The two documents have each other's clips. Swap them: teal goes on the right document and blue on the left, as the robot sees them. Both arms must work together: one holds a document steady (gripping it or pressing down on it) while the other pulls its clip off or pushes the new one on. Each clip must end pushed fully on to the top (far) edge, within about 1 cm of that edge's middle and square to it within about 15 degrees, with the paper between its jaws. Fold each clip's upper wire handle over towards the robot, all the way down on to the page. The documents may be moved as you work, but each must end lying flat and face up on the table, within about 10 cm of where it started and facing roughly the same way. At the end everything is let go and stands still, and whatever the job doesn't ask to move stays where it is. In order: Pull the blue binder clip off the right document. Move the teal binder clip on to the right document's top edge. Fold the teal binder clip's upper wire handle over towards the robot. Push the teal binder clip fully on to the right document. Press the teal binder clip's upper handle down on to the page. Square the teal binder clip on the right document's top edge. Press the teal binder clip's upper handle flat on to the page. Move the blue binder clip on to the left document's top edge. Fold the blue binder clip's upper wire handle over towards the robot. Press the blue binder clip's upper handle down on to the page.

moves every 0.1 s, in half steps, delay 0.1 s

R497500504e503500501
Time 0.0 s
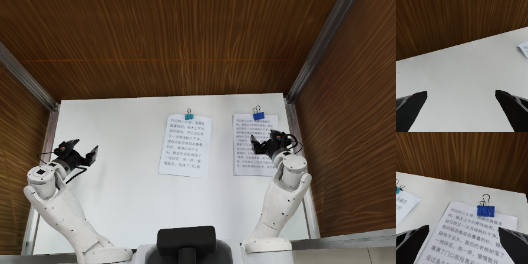C566 R564768364475557578596501529080e549764250 L388766354526559577594503466080e418757248

R488498516504494498500e512498505
R476498531507488496500e524498510
R468498542509484495500e537494514
R462500551511482496500e546492518
R459502554511480496500e554488520
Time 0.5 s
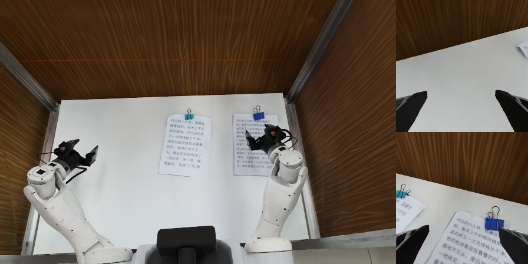C566 R558767371469553579592498538080e554763252 L388766354526559577594503466080e418757248

R459510554510482497500e563484523
R468518554509486500500e567480523
R478530548507490501500e569476522
R495540546503496501500e570470523
R515550540498502501500e570466523
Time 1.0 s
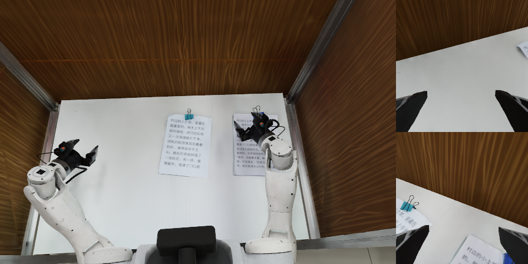C566 R547771384457544579587496549080e569759257 L388766354526559577594503466080e418757248

R540554535497508499500e566464521
R562558530496514500500e562462518
R580560525493520499500e558460514
R594558517492524498500e552462512
R597548511494524497500e543466508
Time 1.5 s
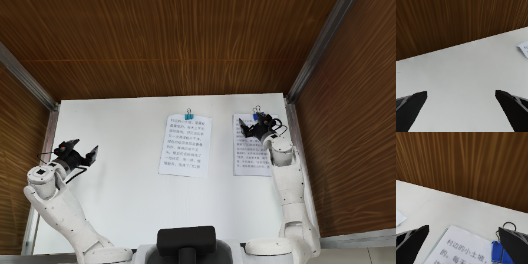C566 R557786392465546582592501539080e583750261 L388766354526559577594503466080e418757248

R592540506494520497500e535470506
R574528503495516496500e526476506
R551514502497512495500e515486503
R522506502e505494502
R505502502
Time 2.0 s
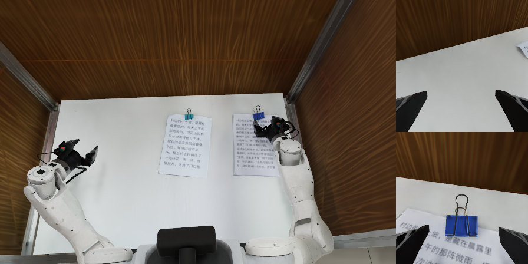C566 R574794393478550584597500525080e590745262 L388766354526559577594503466080e418757248

hold
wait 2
L502500504e500500500
L509500513503502501500e502500504
L522498527504504500500e504500507
L534496538509506500500e504500511
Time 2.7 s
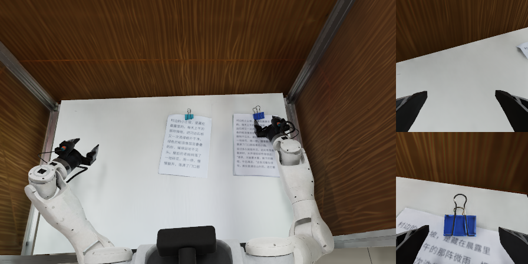C566 R575794393478550584597500525080e590745263 L389766356526558577594504466080e418757248

L547494549511506499500e507500512
L558496560511506499500e507500517
L570492569513508500500e510500522
L583490573515510499500e511500524
L594486576516508496500e512498526
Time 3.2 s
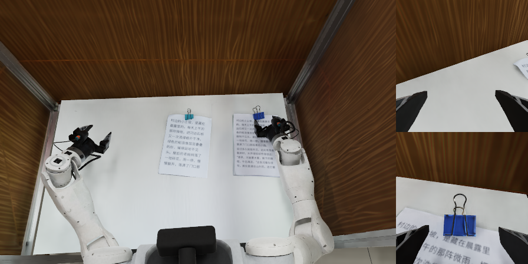C566 R575794393479550584597500525080e590745263 L403764370530549582592508462080e420757252

L601484577517506493500e513498527
L610484577518506490500e512498530
L618484574515506490500e513496532
L622484570513506491500e514494534
L626484563512504489500e514494534
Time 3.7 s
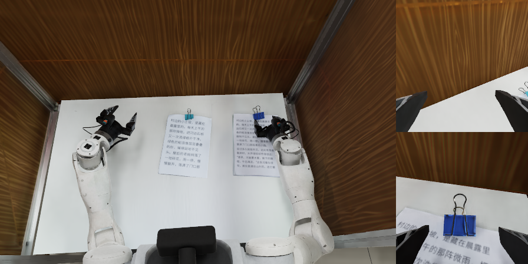C566 R575794393479550584597500525080e590745263 L429759390536533587591507460080e423757259

L625490555510500485500e515494531
L627498545507498487500e516494530
L625506537502498487500e517492532
L621512530500496488500e515490533
L612520521497494490500e515490533
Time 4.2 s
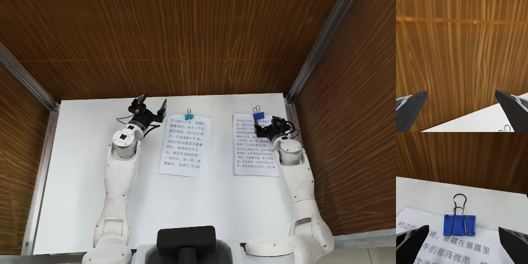C566 R575794393479550584597500525080e590745263 L459758403536523590593498463080e426755267

L607532512493492492500e516490530
L596540505492490493500e516490530
L587548496489490497500e515488528
L574554489487490500500e514488526
L561558483486488503500e513488525
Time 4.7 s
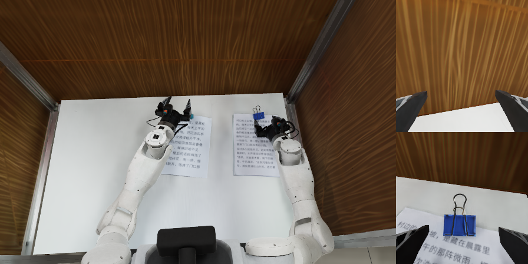C566 R575794393479550584597500525080e590745263 L482768405528527592596489474080e430752275

L549560478484488504500e512488523
L538562474485488506500e512488521
L527558474487488509500e512488521
L519556472486488512500e511490519
L510550472488488511500e511490517
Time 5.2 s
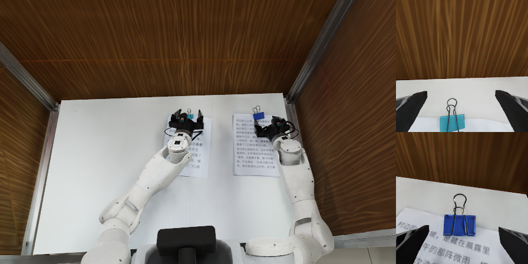C566 R575794393479550584597500525080e590745263 L490784399514541590599491489080e433750280

L504542475490490510500e508492514
L499536478491492509500e506492511
L498526483495492507500e505494509
L498520488497494506500e506496506
L501512493e505498504
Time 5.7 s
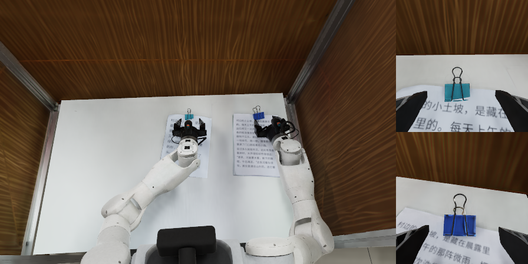C566 R575794393479550584597500525080e590745263 L490794393502549587600499499080e434748283

L501504497e501498502
hold
hold
hold
hold
L496506514494498501481
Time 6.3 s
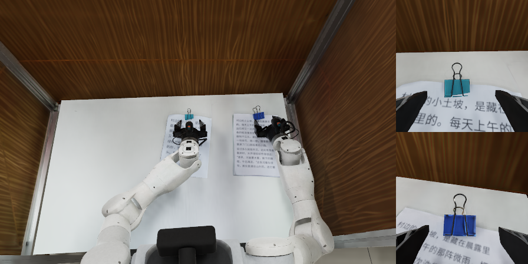C566 R575794393479550584597500525080e590745263 L490795392501550587600499499080e435747284

L495512528489494501481
L493512542489494501490
L493516545489494501500
L491516542493494499500
L498516533
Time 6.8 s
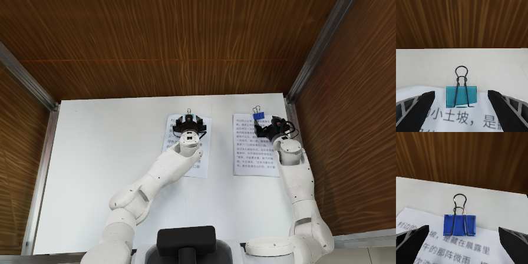C566 R575794393479550584597500525080e590745263 L489799400497557582600501503063e442744289

L497516529
L498516526
L499508514498500501471
L500502504499500503471
L503500501500500500484
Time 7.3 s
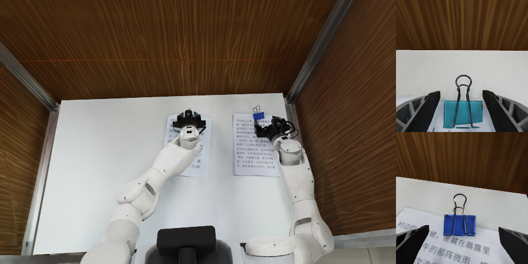C566 R575794393479550584597500525080e590745263 L488802406496558582600500504046e448740292

L504500498500500500493
L502500499500500500493
L502502499500502500493
hold
hold
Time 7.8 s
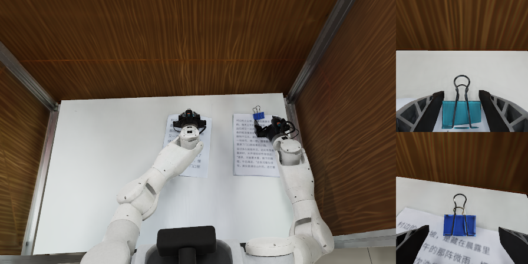C566 R575794393479550584597500525080e590745263 L488802406497558582600500504041e448740293

L508500489
L514498476
L520498471
L520500471
L512502484500500500519
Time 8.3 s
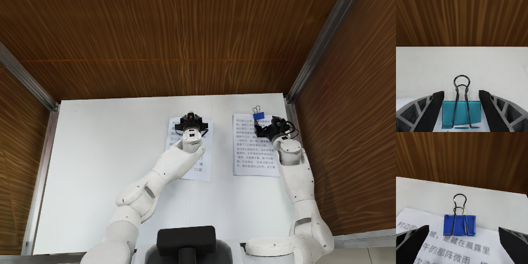C566 R575794393479550584597500525080e590745263 L491801402496558582600501504041e447742291

L504502495500500500519
L500500500500500500513
hold
hold
hold
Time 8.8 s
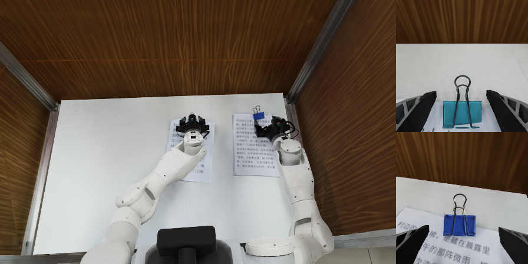C566 R575794393479550584597500525080e590745263 L492802400496558582600501504059e447743290

hold
L501488481
L502476462
L502472449506504499500
L502470442512508498500
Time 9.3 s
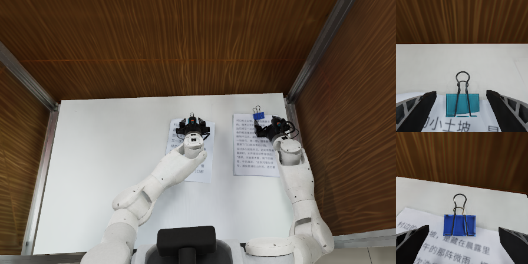C566 R575794393479550584597500525080e590745263 L492798396496557582600501504059e443745287

L500478445512508498500
L502482453511506499500
L500492475
L501502490
hold
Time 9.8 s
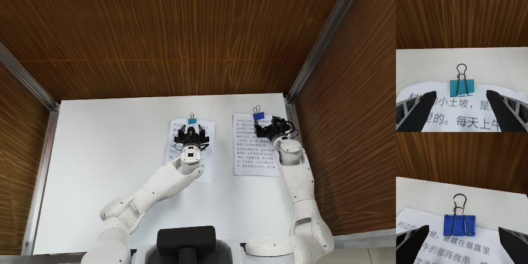C566 R575794393479550584597500525080e590745263 L492793386501550587600500499059e433750280

hold
R495500516504500503460 L512502493498508501460
R489500534509500504460 L527502487496516502460
R478500548514502504469 L545502478496524502461
R473502558515502506488 L558500473496532502480
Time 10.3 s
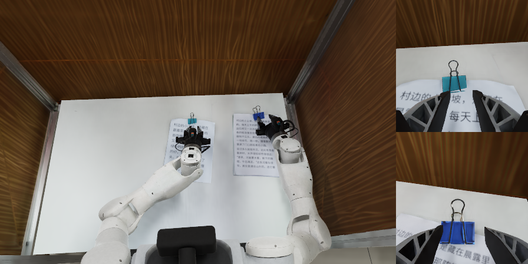C566 R574794397479546586597499524043e588745266 L496794384507551586600501491020e432749280

R472504554512502505500 L565502469496536502494
R478502546507502505500 L565502469496536502500
R482504537 L567502468496538505500
R484506534 L565500469496538505500
R488502520 L566500471497538504500
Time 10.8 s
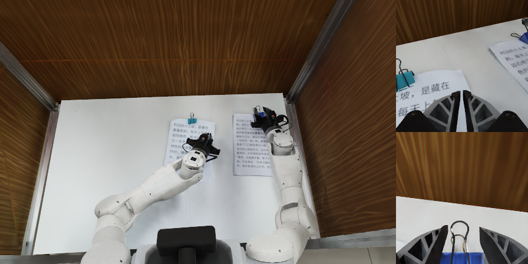C566 R571796408479540589597500523035e580747275 L514795375534555576591501459003e429747282

R491496509 L566502471497538504500
R495498503 L563504470497538504500
R494500501 L565500469497536504500
R493500499 L565502469496536505500
R493500499 L570500469495538503500
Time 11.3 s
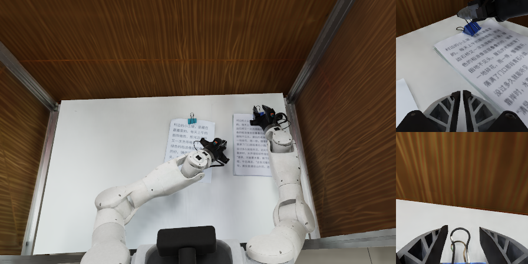C566 R570796410479539590597501523035e579746278 L531796366557558558571501430003e430742288

R496502500 L565502473497538504500
L563502473497536504500
L552510478497530504500
L543518483499524503500
L521536493499512503500
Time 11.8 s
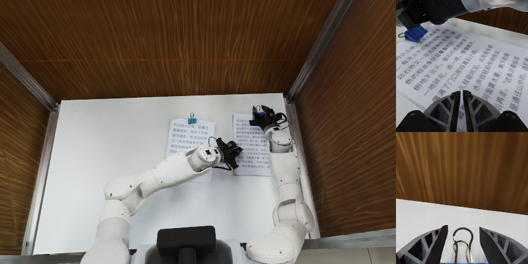C566 R569796410479539589597501523035e579746278 L548797358571561535545499411003e437737295

L507548501
L498544501
L499532498
L500516500
L499510498
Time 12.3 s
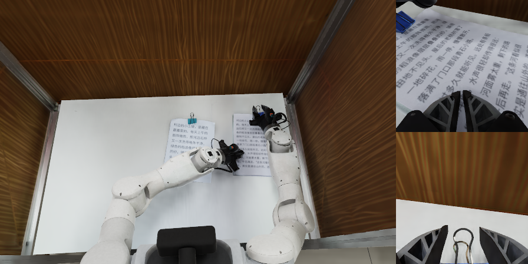C566 R569796410479539590597501523035e579746278 L550805358572561533543499410003e443737295

L495510496
L495510496
L497508495
L495508496
L495510496
L496508497
R500500500502500499473 L496508497
R500500500502500499473 L498508496
R502502499500500500485 L496508497
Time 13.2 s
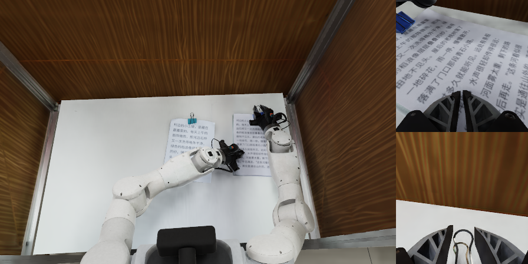C566 R569796410479538590597500523021e579746278 L550805358572561533543499410003e443737295

R501502497500500500490 L496508497
R499506498487500498490 L496508497
R497508499477500495490 L496508497
R500506504470500491490 L496508497
R500510504465498490490 L498508496
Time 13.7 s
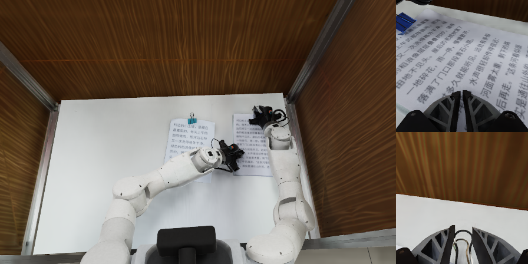C566 R569797410480549585597501523019e579744280 L550805358572561533543499410003e443737295

R501512506466500491490 L496508497
R503512505468500492490 L496508497
R499508514479500495490 L496508497
R497502524491500496490 L496508497
R494500526495500498490 L496508497
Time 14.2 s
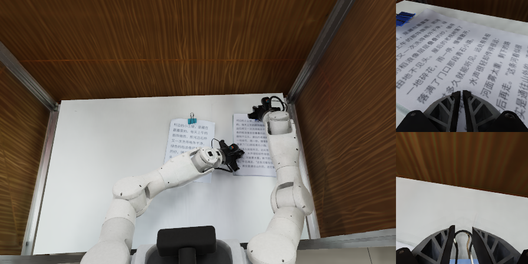C566 R569800412483570570597501523019e576737291 L550805358572561533543499410003e443737295

R490498528496500500490 L496508497
R495492521507502501490 L496508497
R500486512518502504490 L496508497
R510492501523504505490 L496508497
R520496498525506504490 L496508497
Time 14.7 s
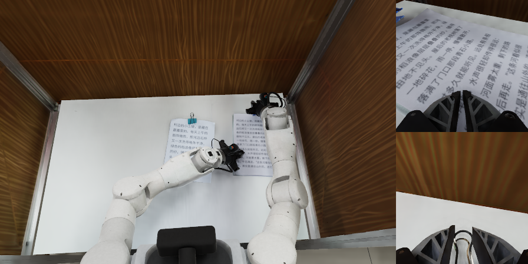C566 R567797418483564575597500522019e573736294 L550805358572561533543499410003e443737295

R518496495525506504490 L496508497
R518496495526506506490 L496508497
R534500495520512503490 L496508497
R551506493513518502490 L496508497
R555504493510520501490 L496508497
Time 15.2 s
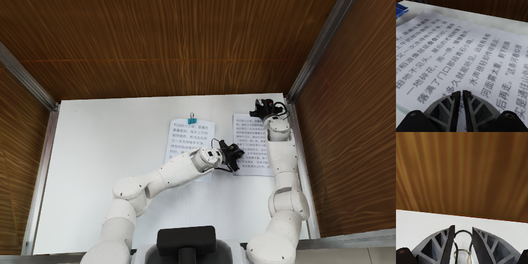C566 R573795418487546588599500514019e575742287 L550805358572561533543499410003e443737295

R558506493507522501490 L496508497
R556506494507522501490 L496508497
R554506495507522501490 L496508497
R543508495507518501490 L496508497
R534506495505514502490 L496508497
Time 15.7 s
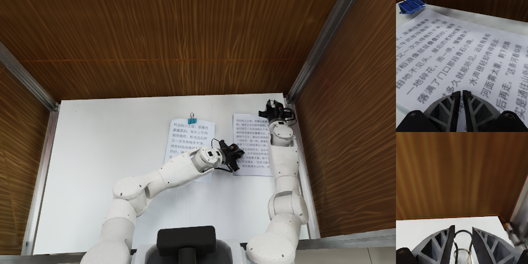C566 R587796417504539592600500495019e574744284 L550805358572561533543499410003e443737295

R517506498503508501490 L496508497
R506502499 L496508497
R500500500500502500516 L496508497
R500498500500500500516 L496508497
R500498500500500500512 L496508497
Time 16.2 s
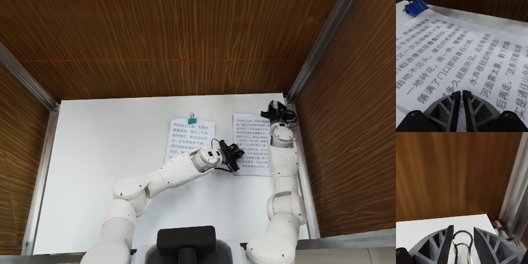C566 R590797417509537592600500490028e574745284 L550805358572561533543499410003e443737295

L496508497
L496508497
L496508497
L496508497
L496508497
L496508497
L496508497
L496508497
L496508497
L496508497
L496508497
L496508497
R496488477 L494480497
R490476453 L489452497
R451486444497496499525 L448448501
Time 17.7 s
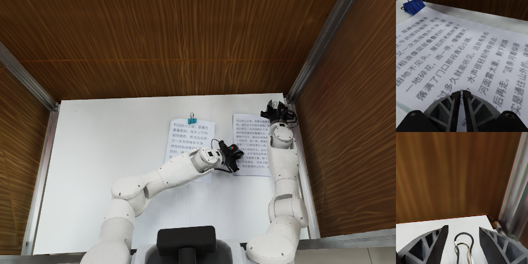C566 R590793415509537592599501490035e575746281 L549804356571563532542499409003e439737295

R414500447496494500525 L408456502
R379506457495492503514 L370482500
R363512461494494501500 L364488497504502498500
R353510464494492501500 L359494497
R350508463495490503500 L357498496
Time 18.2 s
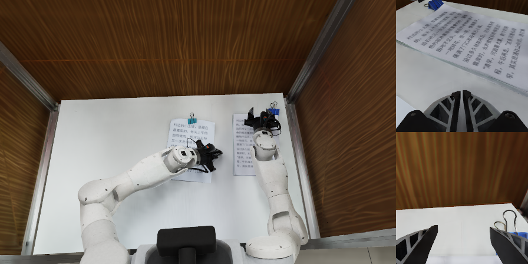C566 R566792403507541591600499493059e573754269 L521799355571562532542499409003e415732290

R354506466496492505500 L358498495500502500500
R354506466496492505500 L357498496
R352504467495492503500 L365496499
R354504466495492503500 L374498498
R351500465495492503500 L409496500
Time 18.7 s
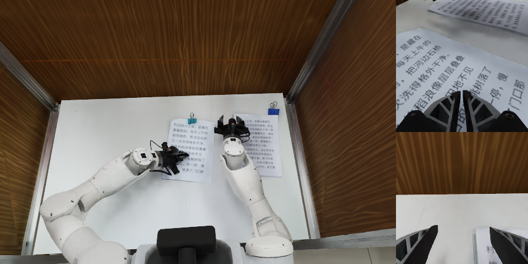C566 R536793396502545589600499498059e563759266 L488800352572563531540499409003e395724279

R352500467493494504500 L434496504
R357500468496494505500 L472494504
R367498473496492505500 L490494508
R397498479496494505500 L503492505
R422494486 L503492505
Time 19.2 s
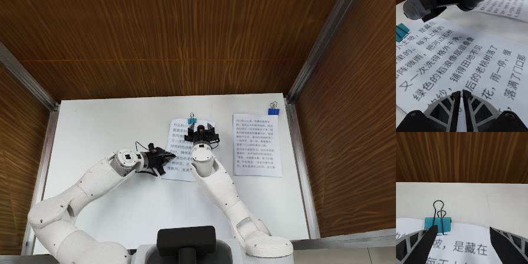C566 R500795387497549587600500504059e546761266 L473801352571563531541499409003e389721274

R458496493 L503492505
R480498497 L503494505
R496498500 L502496504
R496498500 L502496504
R496498500 L501498502
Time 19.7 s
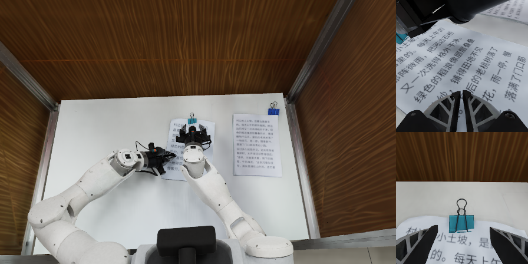C566 R493794385496550587600501504059e541761266 L473800352572562531541499409003e390721274

R496498500
hold
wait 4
R498504517504500498471 L496516497500504500500
R497506536508500498471 L493532495
R494506551512500500483 L492538493
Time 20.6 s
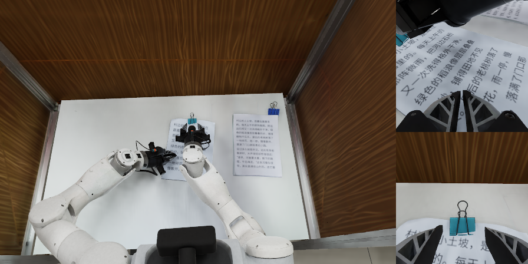C566 R493795388496548588600500504040e540760268 L473801353572562531539500408003e390721274

R493506558514500501500 L496534493
R495508553511500499500 L498518496
R494508544508500498500 L497510495
R495506537 L497508495
R495508532 L497508495
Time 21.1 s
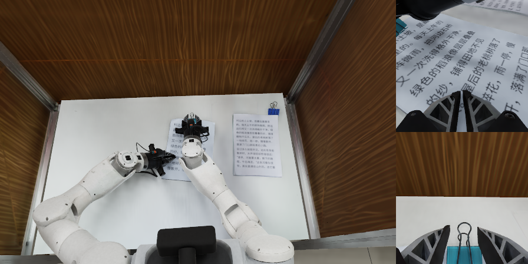C566 R492797400497539592600500504031e537756276 L473805352573562531539500408003e391723275

R497502520 L497508495
R499498507 L497508495
L497506495
L497506495
L497506495
L497506495
L497506495
L497506495
R503500501 L497506495
R504500500 L497506495
R504500500500500500475 L497506495
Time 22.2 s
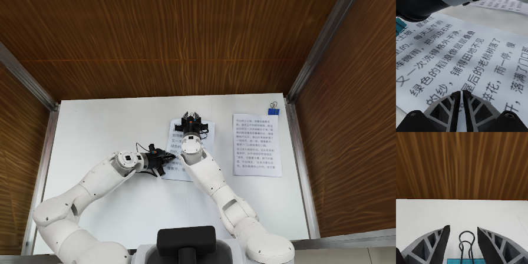C566 R491798403496539592600500504031e535755280 L473805352573562531539500408003e391723275

R504502500500500500475 L497506495
R503502501500500500487 L497506495
R503502501499500498492 L497506495
R501504502487500498492 L497506495
R501506502476502497492 L497506495
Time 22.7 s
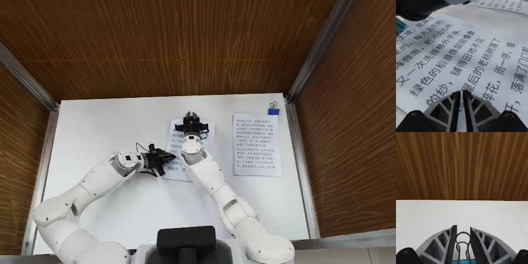C566 R491798403496540591600500504015e535754280 L473805352573562531539500408003e391723275

R499510503468502499490 L497506495
R499512503463500500490 L497506495
R498514501463500500490 L497506495
R498516501465500499490 L497506495
R497514511478500498490 L497506495
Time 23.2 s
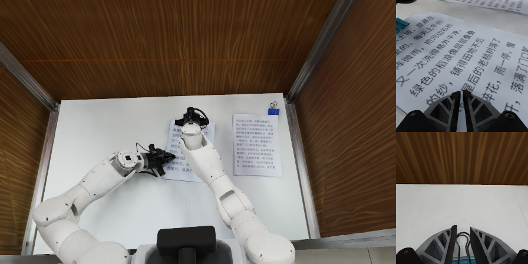C566 R492800404497565576600500504015e531749287 L473805352573562531539500408003e391723275

R497510520490500499490 L497506495
R499508523493500499490 L497506495
R498504526493500499490 L497506495
R499496514504500500490 L497506495
R498490501518500499490 L497506495
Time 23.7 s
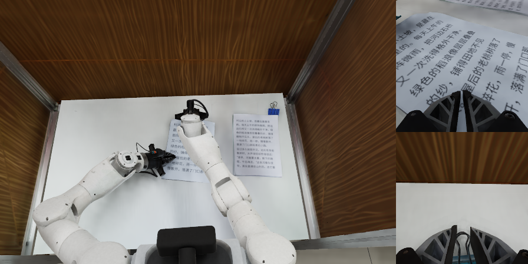C566 R491801409497571571600500504015e528741295 L473805352573562531539500408003e391723275

R501490493530500500490 L497506495
R502494487535500501490 L497506495
R533500489530500500490 L500480496
R559504491521500500490 L503452496
R599504503511500499490 L547444506
